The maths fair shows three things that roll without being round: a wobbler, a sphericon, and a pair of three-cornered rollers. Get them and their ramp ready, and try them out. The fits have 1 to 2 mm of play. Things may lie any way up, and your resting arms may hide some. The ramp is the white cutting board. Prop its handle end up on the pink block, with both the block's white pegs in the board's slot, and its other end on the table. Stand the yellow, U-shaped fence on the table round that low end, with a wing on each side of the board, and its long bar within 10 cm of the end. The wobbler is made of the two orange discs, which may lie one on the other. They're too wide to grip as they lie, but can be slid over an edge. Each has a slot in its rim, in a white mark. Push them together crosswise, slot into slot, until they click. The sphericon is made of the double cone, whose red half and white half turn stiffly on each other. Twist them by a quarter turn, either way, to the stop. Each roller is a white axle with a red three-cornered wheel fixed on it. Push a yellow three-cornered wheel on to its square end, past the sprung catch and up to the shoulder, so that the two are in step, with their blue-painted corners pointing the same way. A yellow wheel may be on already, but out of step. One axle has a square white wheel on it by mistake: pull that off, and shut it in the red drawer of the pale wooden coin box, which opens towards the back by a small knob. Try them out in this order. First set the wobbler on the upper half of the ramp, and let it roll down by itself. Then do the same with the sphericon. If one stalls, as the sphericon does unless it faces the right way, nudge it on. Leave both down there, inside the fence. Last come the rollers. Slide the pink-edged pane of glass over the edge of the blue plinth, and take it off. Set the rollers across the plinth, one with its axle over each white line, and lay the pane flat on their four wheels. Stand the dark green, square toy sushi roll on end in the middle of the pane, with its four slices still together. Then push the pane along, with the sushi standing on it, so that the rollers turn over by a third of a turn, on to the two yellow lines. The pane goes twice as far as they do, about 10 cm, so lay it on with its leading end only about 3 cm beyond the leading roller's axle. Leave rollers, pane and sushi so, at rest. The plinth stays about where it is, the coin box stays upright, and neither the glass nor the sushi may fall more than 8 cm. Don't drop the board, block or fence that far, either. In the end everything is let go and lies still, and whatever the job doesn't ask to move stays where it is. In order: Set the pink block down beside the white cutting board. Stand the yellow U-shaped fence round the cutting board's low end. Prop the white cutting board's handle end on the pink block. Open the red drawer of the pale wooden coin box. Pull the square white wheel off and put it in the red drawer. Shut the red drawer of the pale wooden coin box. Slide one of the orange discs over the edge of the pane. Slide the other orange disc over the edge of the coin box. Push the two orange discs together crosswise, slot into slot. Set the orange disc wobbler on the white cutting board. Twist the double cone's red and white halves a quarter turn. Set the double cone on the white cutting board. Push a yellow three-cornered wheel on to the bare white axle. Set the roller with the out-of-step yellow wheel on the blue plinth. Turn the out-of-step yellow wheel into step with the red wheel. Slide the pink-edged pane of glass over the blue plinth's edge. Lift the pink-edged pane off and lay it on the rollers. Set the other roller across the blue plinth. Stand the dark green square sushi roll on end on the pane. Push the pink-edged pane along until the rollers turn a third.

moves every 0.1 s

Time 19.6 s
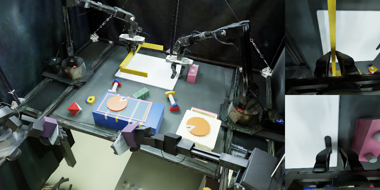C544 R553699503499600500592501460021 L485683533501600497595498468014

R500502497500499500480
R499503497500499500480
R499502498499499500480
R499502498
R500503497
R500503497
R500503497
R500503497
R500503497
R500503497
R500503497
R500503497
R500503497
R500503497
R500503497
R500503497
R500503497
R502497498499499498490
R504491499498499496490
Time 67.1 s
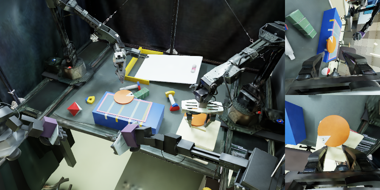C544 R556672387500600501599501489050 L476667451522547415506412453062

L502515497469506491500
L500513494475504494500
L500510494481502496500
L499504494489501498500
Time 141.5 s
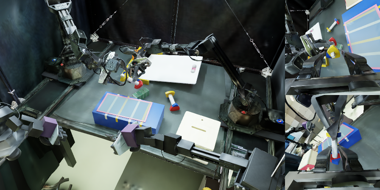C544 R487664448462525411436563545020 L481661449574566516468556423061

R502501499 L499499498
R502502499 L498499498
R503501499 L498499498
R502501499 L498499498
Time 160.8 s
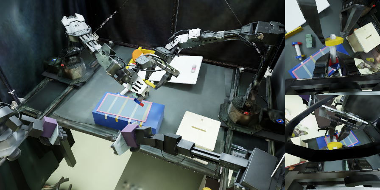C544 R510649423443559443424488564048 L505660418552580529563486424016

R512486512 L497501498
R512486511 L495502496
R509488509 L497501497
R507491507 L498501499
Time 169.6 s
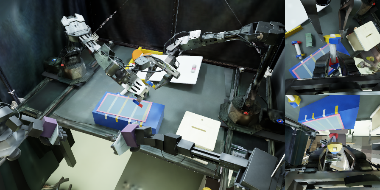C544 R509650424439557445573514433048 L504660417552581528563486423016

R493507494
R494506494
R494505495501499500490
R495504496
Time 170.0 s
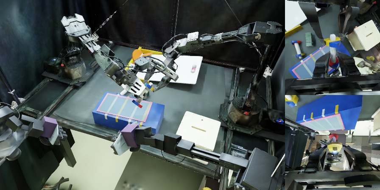C544 R507652423439557444573514434048 L503661416551581527562487423016

R495504497 L502498502
R497502497 L503497502
R497502498 L503497503
R500500501 L504497503
R502497502 L504497503
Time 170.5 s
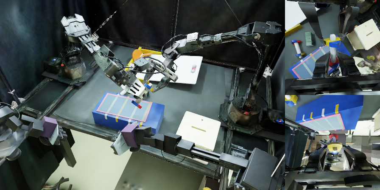C544 R507653422439556444573514434048 L503661416551581527562487423016

R502497502 L504497503
R501498502 L503498503
L502498502
L501499501
L501499502
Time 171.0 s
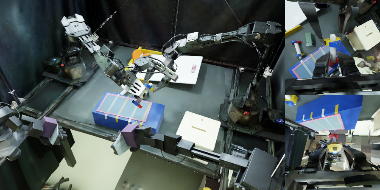C544 R507652422439556444574514434048 L503661416552581528562487423016

L501499502
L501499502
hold
hold
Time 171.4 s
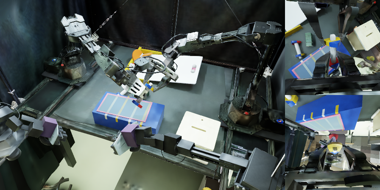C544 R507652423440557444574514434048 L503661416552581528562487423016

hold
hold
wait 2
R500500500500500500515
R499500500500500500515
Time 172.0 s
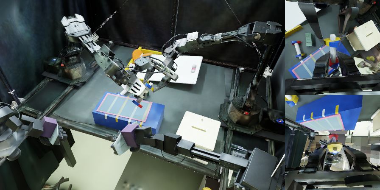C544 R507652423440557444574514435049 L503661417552581528562487423016

R500500500500500500513
L493504493
L488506487499503502490
L488506487500503501490
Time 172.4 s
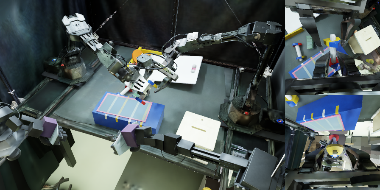C544 R507652423440557444574514434062 L506659419553580529564485424016

L491505490
R503496502 L494505496
R507493506 L498504499
R514486513 L500503501
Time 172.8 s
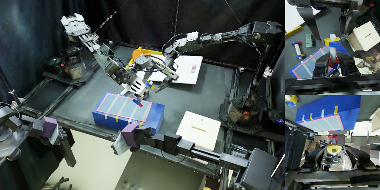C544 R509652423441557444575513435062 L504660417553580528562486423016

R519479520 L501502501
R518479518 L492502503498498502490
R514483514 L483502506495496502490
R506491506504497501500 L465498510489493503490
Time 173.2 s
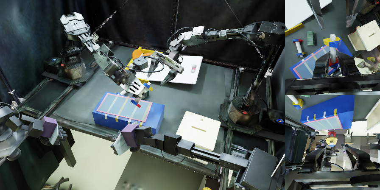C544 R514647428441558444575514435062 L500662419549582527566485426016

R499496501507494502500 L450492513485491504490
R491502496513486502500 L438491514483490506490
R485509491518479502500 L433494516482490506490
R481513487522474502500 L431496517482490506490
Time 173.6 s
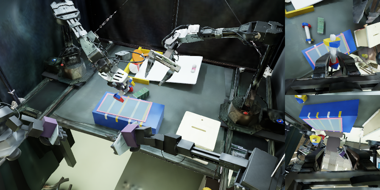C544 R511647428447564444582523448062 L482660423542589517575476438016

R479514487524472502500 L431498518482489507490
R479514488525471501500 L431499518482489507490
R479514489525471502500 L432500518482489508490
R479514489526471502500 L434501517483490507490
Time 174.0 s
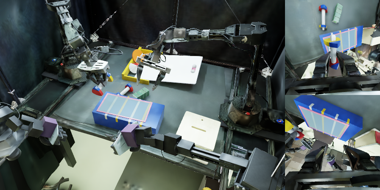C544 R502653423466580451593535493062 L455657430534594499586469459016

R479513490526471502500 L436502516484491507490
R478512491526471502500 L450503512488493506490
R478513491525471502500 L463505509492495505490
R478511490525471502500 L481506505497497503490
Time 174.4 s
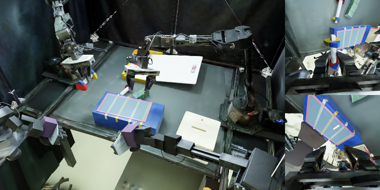C544 R494658419479592467587533536062 L439656435529595486591468472016

R478511491526471502500 L492506502
R478510491526471502500 L497506499
R478510491526471503500 L498506499
R477509491526471503500 L498506499
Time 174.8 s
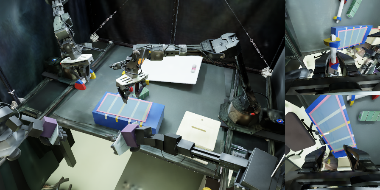C544 R488662415485598487570520569062 L438656435529595486591468473016

R477508492526471503500 L499506499
R477507492525473503500 L500504499
R478505493523475503500 L500502499
R483502495518480503500
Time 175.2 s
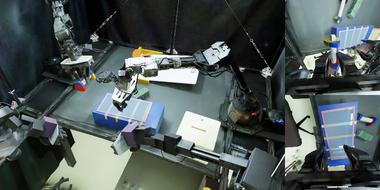C544 R480667411483598512538495592062 L438657435528595487591470473016

R487500498513486502500
R492496501508493502500
R496495502504497502500
R497493502
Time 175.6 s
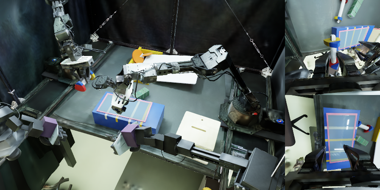C544 R477669410481596518530488595062 L438658435528595487591470473016

R498494502
R498493502
R498493501
R499493501
R499494500
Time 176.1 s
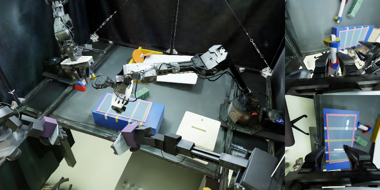C544 R477668410481596519529487595062 L438658435528595487591470473016

R499495500
R500495500
R500495500
R500495500
R500496500
R500496500
R500499500
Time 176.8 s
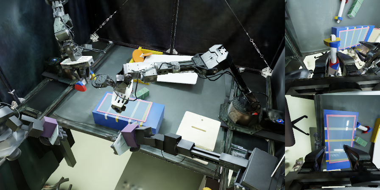C544 R477667410480596519529487595062 L438658435528595487591470473016

hold
hold
hold
R500506500
R500511501
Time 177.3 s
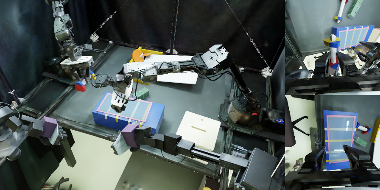C544 R477667410479596519529488595062 L438658435528595487591470473016

R501520502
R501527503
R502526503500502499500
R502523504
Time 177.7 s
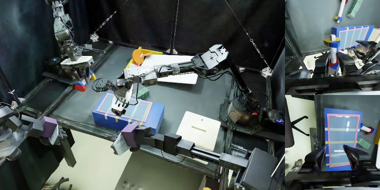C544 R476673410478596519529488595062 L438658435528595487591470473016

R503519504
R503516504
R503513504
R503511504
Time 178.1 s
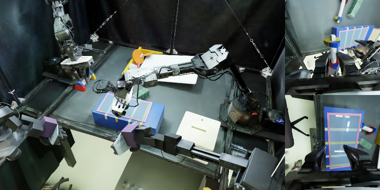C544 R476675410477596519529488595062 L438658435528595487591470473016

R504511505
R504511506
R506511510
R506507513
R506505517
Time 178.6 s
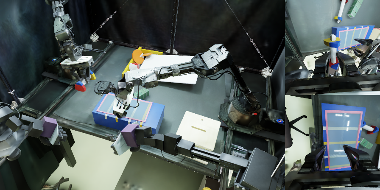C544 R477677412479596519529488595062 L438658435528595487591470473016

R506503518
R506503519
R506503520
R507503521
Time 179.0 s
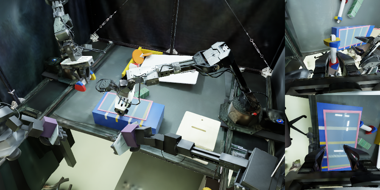C544 R478677415478596518529488595062 L438658435528595487591470473016

R507503521
R506503519
R505502517
R505503517
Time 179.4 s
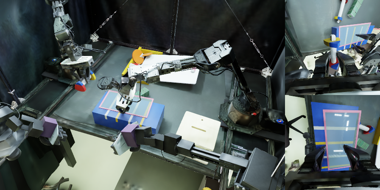C544 R480677418478596519529488595063 L438658435528595487591470473016

R505503517
R505502516
R505503516
R504503513
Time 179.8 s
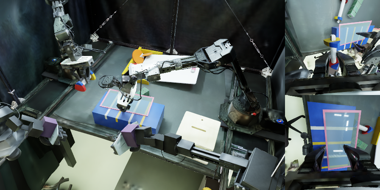C544 R480677421478596519529488595063 L438658435528595487591470473016

R503503511
R503503509
R503503509
R503503509
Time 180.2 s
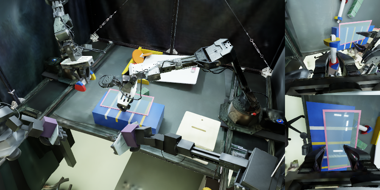C544 R480677421478596519529488595063 L438658435528595487591470473016

R502503508
R502502506
R502502504
R501503502
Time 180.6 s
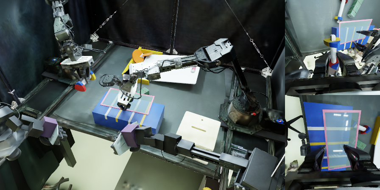C544 R481677423479596519530488595063 L438658435528595487591470473016

R501503501
R501503501
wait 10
R500500500
R499499499
R499495497
R497490494
R497480494499500501500
R496470492497499503500
